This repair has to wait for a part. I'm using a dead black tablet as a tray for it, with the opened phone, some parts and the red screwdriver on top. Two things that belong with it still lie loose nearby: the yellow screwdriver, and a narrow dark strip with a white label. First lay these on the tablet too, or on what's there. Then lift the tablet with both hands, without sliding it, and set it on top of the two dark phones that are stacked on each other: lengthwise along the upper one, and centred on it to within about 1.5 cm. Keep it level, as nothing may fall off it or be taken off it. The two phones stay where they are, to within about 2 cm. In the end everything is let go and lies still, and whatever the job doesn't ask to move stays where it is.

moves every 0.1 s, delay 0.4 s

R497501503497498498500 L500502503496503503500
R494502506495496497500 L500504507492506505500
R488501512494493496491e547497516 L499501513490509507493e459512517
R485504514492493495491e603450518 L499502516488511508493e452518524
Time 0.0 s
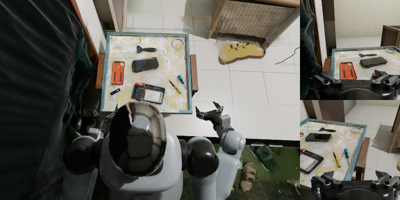C573 R580779334478560577596500527101e566743193 L450778335516529594599500484101e430722181

R483505514492492494488 L499502518488512509489
R481514507488490493493e617413555 L499503517488511509493
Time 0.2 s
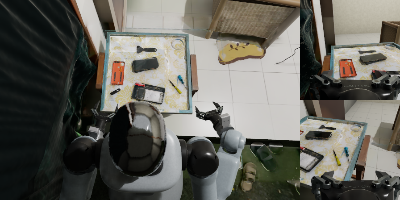C573 R579780335477564574596500530101e571743195 L450780336518536591598502479101e425723183

R482514508489490493490e587429570 L499504516488511509491
R486512510490491493493 L500505516488511509494
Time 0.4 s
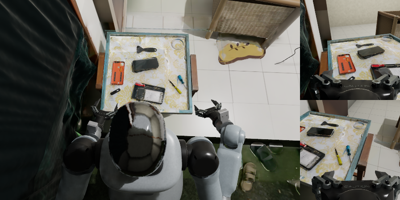C573 R577778340477566571595498533095e588735198 L450782339523546586596506471096e417727188

R487511511490492493490 L499507516487511509491e391464590
R488510513491493493493e532457577 L499511514487511510494e380425615
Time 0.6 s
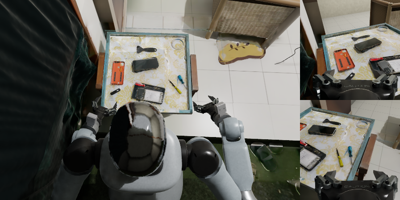C573 R573781343475574562592497540088e616716210 L450784342527559577592510461089e406734198

R488511512491492494490 L496517511484513512491e406414624
R488511513491492494493 L493518510484513513494e446426612
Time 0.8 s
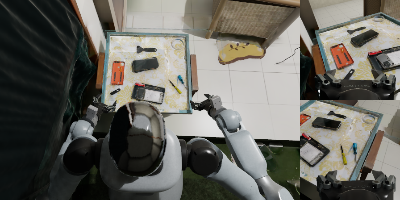C573 R569783345475580555589497546083e628706225 L450785346529566570588511454085e391733212

R490511515492493493491 L489516511486511513491
R490511514492492493494 L492520507485511510494e490447578
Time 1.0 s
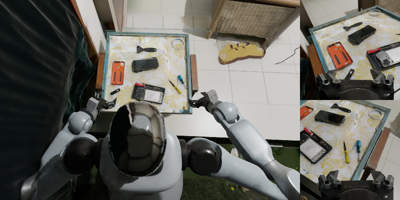C573 R566785348475584548586497551077e635697240 L452787349530574561583510446080e372720236

R496507509495495496500 L488515506487508510500e495447570
R497509509495496496493 L481520507483509513493e502430586
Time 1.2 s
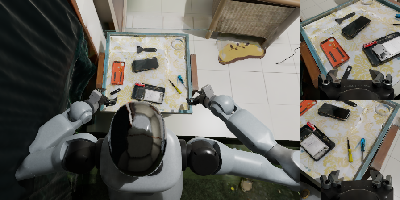C573 R564788350476588541583498555072e637688257 L451789351529580552578512438075e364709254

R491512509492495495494 L474523510479511517494e513410605
R490513514492492494490e467461568 L468526513476514521491e527396619
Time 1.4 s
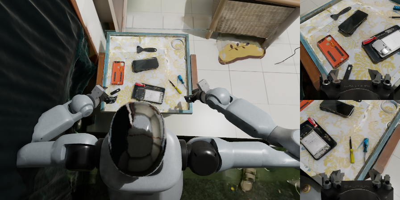C573 R562789353477591535580497560068e637680270 L455790352531582548574511434071e362705263

R491515513492492494493e461464564 L456529515474516525494e543383627
R496516513495495494490 L440530520474517530491e558375627
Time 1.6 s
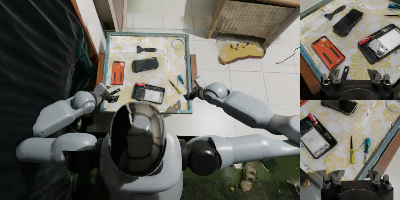C573 R560791354479593529579499562065e634674281 L458791352532585542571508430068e363703271

R498510509498499498493 L424520524481511530494e555381599
R500504502499500500495e485486514 L418509528490505527500e547398564
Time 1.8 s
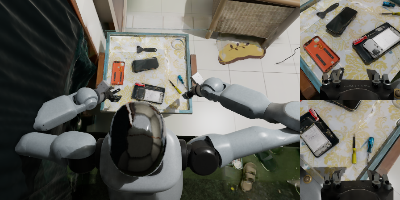C573 R557793356479595524576500566061e629669291 L463794351535587535567503426064e364700280

R496507505499499499500e477483523 L433507527491504522500e549426550
R495514508499499498494 L471513516494503510494
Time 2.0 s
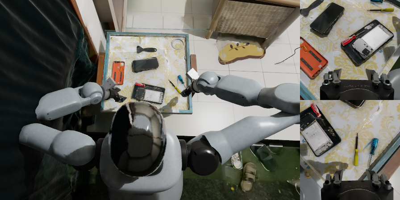C573 R557796359482597519573500569056e624664300 L469799349536591520558496419060e370691296

R494519509500500499494 L494518507498501503494
R494520508500500500491e482504522 L496519505500500501491e516498517
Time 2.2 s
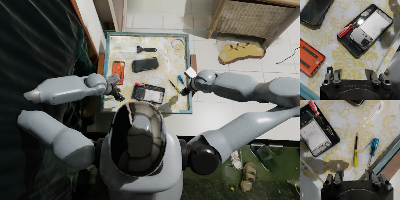C573 R556797359482597518573501568052e620662305 L456801354520597511554499416056e379675310

R493518507500500500493e481502521 L499516504500500500494e520493518
R498512504 L496510503
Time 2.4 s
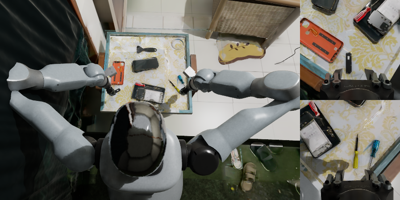C573 R555800360483597517572500569050e617661309 L450803358511599507551500414055e386666317

R500511502499500500493 L497508503500500501494
R499510503500500500494 L499509502500500500494e517493513
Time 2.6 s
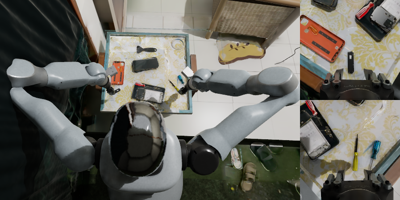C573 R553804363482597518572500569044e612662315 L449808359511599507552500414048e390666322

R498510503 L499509501e520490514
R497508502e491501509 L496506502
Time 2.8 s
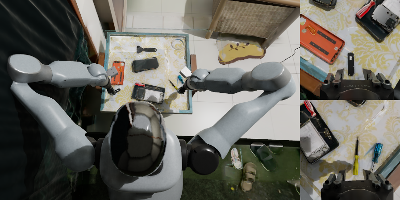C573 R553806363483597518572500569041e611662317 L449809360511599507552500414047e392666323

R498506502e491500508 L497505501
R500506501 L499505501e513495508
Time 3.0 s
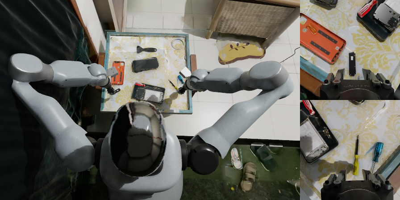C573 R553808364483597517572500569037e610663318 L450811360512599506552499414042e395665325

R500507501 L500505500e516494510
R500507500 L498504501
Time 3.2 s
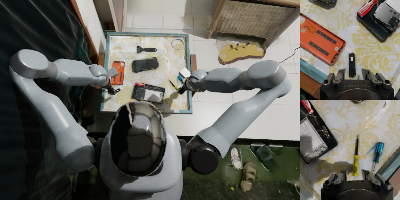C573 R552810364483597518572500569036e608664320 L449813360511599507552500414041e398664327

R499505501 L498504501
R499503501 L499503501
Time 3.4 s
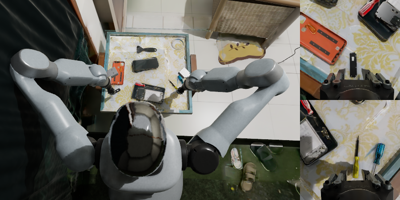C573 R552811364483597518572500569036e607664321 L449814360511599507552500414041e401663329

R499501502 L499502500e506498503
Le506497503
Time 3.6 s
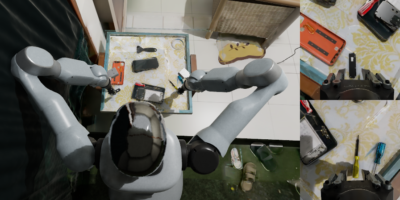C573 R552812364483597517572500569036e607665322 L449814361511599507552500414041e402662329

hold
hold
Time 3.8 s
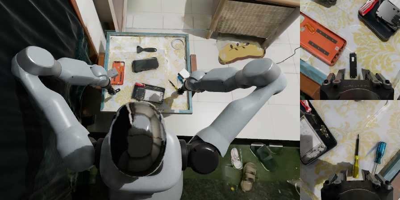C573 R552813364483597517572500569036e607665322 L449815361511599507552500414041e402662330

hold
hold
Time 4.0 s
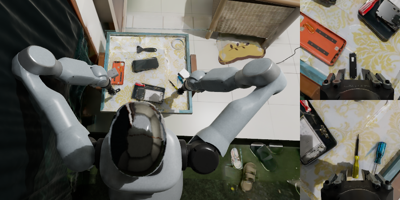C573 R552813364483597518572500569036e607665322 L449815360511599507552500414041e403662330

hold
hold
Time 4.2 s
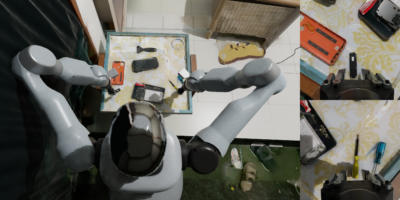C573 R552813365483597518572500569036e607666322 L449815360511599507552500414041e404662330

R499500502500501500500 L501500502
R498501504500502500500 L503501503
R499502505500502500500 L504501503500499500500
R499502505500502500500 L506502502e511498506
R499502505500502500500 L505502503e512498507
R499503503500502500500 L501503502500499501500
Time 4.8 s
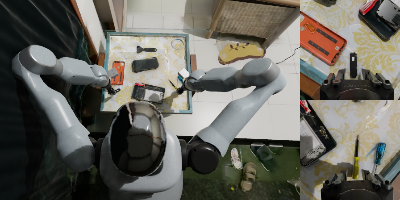C573 R551813366483597518574500568036e606666323 L449815361511599507552500415041e404662331

R501505501500502500500 L499504501
R501506500500502500500 L500506499
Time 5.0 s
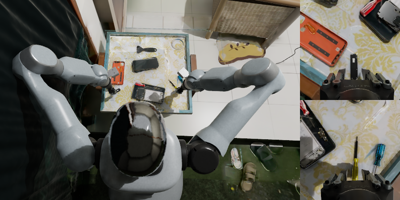C573 R551814367483597518575500567036e606667323 L451816362511599507552500415041e406662332

R501506500500503499500 L501506499
R500506500 L502506500500499500500
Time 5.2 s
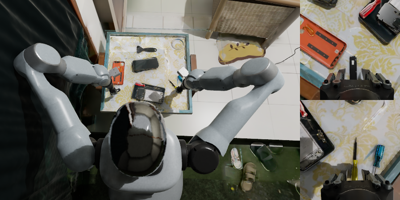C573 R551814367483597518575500566036e606667324 L451816362511599507553500415041e407662332

R499504500 L502504501
R500504501500501500495 L502503501500500499495e506500504
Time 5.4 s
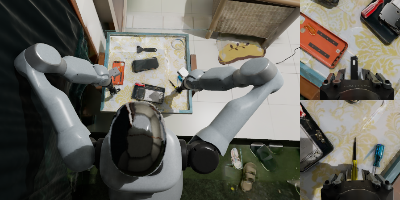C573 R551815367484597519576500565036e605668324 L450817362510599507554500416041e408662333

R500504501500501500495 L501503500500500499495e507499504
R500503500 L498504499
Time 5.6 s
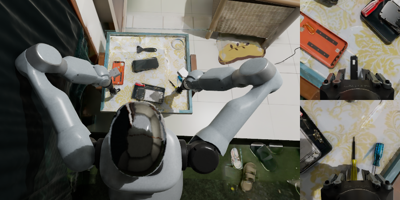C573 R551817367485597519577500563036e605669325 L450818362510599507554500416041e408663333

L499503500
L500504499
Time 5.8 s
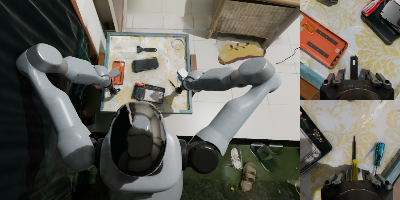C573 R551818367485597519578500563034e605670325 L451819362511599507554500416039e409663334

L500500500
hold
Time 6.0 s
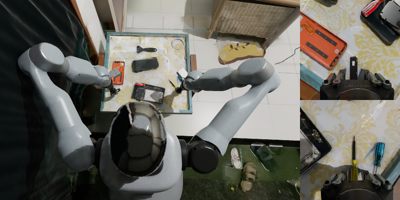C573 R551818367485597519578500563032e605670325 L451819362511599507554500416037e410663334

hold
hold
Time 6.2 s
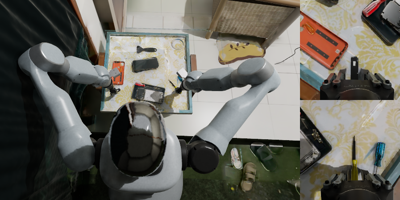C573 R551818367485597519578500563032e605670325 L451819363511599507554500416037e410663334

R500500500500500500468 L500501499500500500464
R500501500500500500468 L500501499500500500464
R500501500500500500479 L500501500500500500476
R500500500500500500486 L500501500500500500483
R500500500500500500486 L500501500500500500483
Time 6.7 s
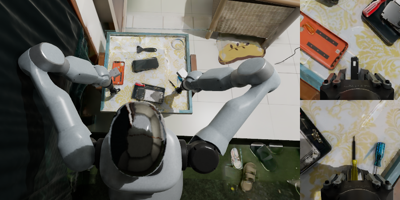C573 R551818367485597519578500563021e605670325 L451819363511599507554500416025e410663334

R500500500500500500486 L500501500500500500483
R500497500 L500497500
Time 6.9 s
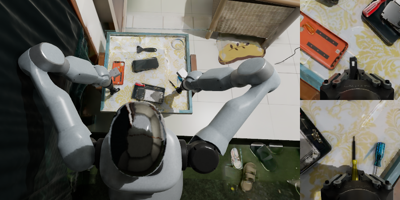C573 R551818367485597519578500563014e605670325 L451819363511599507554500416018e410663334

R500493500 L500494500
R500485500 L505484499500504500490
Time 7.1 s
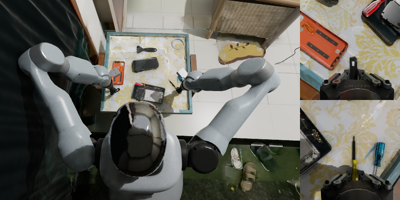C573 R551818367485597519578500563014e605670325 L451819363511599507554500416018e410663334

R501480500 L510477497500508500490
R501481500 L522478496500511500490
R501485498 L530483493500513500490
R501487498 L534485493500513500490
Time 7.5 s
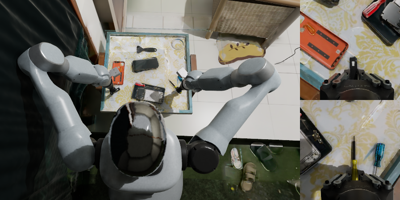C573 R550814368485597519578500563014e605668324 L452815362511599506551500414018e410660333

R501490498 L534488494500512500490
R501493499 L536492494500513499490
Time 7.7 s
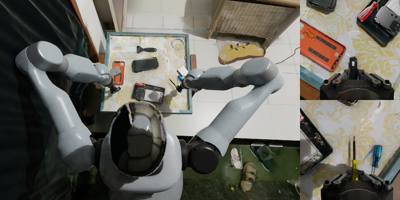C573 R550811368485597519578500563014e606666323 L454812362511599506546500411018e412657333

R501495498 L535493493500512499490
R502497498e495492501 L536495494500512500490
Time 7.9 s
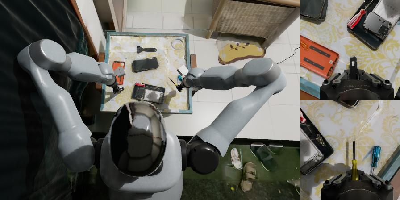C573 R550809368485597519578500563014e607664322 L461809360511599505538500407018e416655334

R502498498e493492502 L537496494500513500490
R501499499 L536497494500512500490
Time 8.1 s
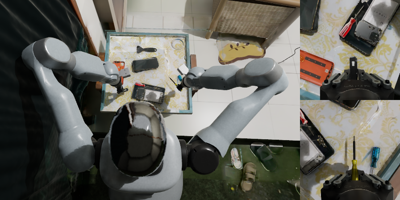C573 R550808368485597519578500563014e607663321 L468807359512599504529500404018e420654335

L535499494500512500490e513509508
L537501494500513500490e511513508
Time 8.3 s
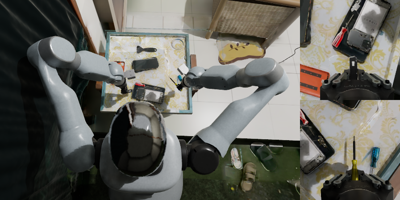C573 R550807368485597519578500562014e606662321 L475806357512599503521500402018e425653336

L536501495500512499490
L536503496500512499490
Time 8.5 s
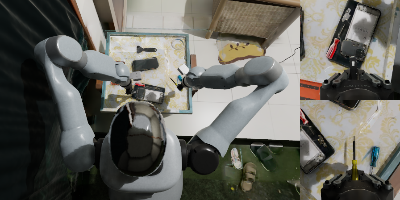C573 R551807368485597519578500563014e605661322 L482806356512599502512500401018e429654338

L536506495500512500490
Re495496502 L536507495500512500490e516518509
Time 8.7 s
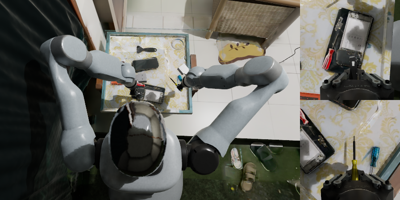C573 R550807368485597519578500563014e605661322 L489806354512599500502500400018e433656339

Re495496502 L528510497500510500490e508523508
L522513498500508499490
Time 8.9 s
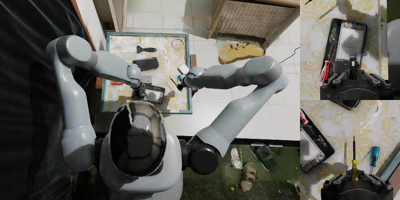C573 R551807367485597519578500563014e605661322 L498807352512599499491500400018e439658341

L512512500500505499490
L506510500
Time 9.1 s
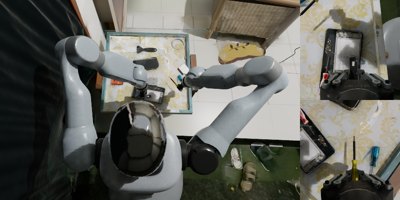C573 R551807367485597519578500563014e604660322 L504809351511599498483500402018e442662343

L500507502500500500514e491514503
L500505501500500500514e489513502
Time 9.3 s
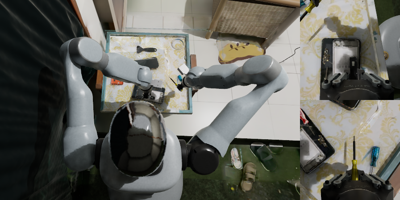C573 R551807367485597519578500563014e604660322 L507811350511599497478500402018e444665344

L502501501500499499511
hold
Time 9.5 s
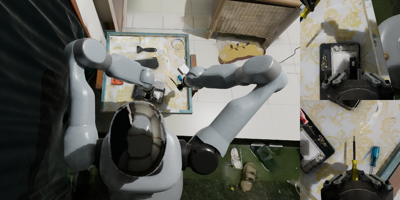C573 R551807367485597519578500563014e604660322 L509813350512599497477500403018e445667345

L501494498
L501488498
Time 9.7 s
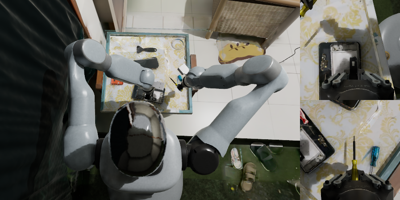C573 R551807367485597519578500563014e604660322 L508814351512599497477500403027e443669345

L501485499
L501487500
